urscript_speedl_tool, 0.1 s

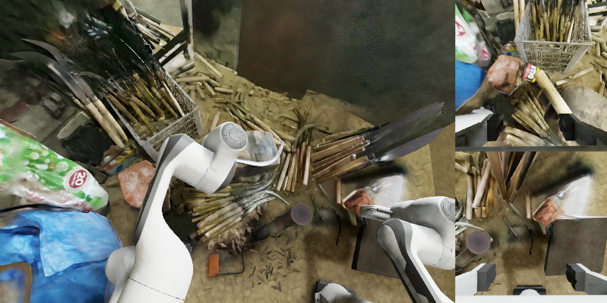R 571 832 76, 1 100 3, 97 0 -24, 78. L -85 713 271, -37 91 15, 63 13 77, 63. Camera 1159, 1 92 38, 100 -1 0

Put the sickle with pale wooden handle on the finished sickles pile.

speedl(in_tool([0.000, 0.000, 0.000, 0.00, 0.00, 0.00]), a=5) # right
rq_move(0) # right
speedl(in_tool([-0.067, 0.091, -0.036, 0.20, 0.17, -0.62]), a=5) # left
rq_move(44) # left
